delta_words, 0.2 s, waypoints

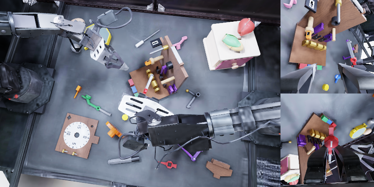R 0 559 118, -14 86 49, -89 -33 32, 7. L -62 553 227, 76 60 -25, 33 -68 -66, 38. Camera 718, -1 97 23, 100 1 0

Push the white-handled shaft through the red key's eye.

R tipaway 0 close 7 L left 15 down 19 away 10 tipaway 10 ccw 4 tipleft 2 open 1
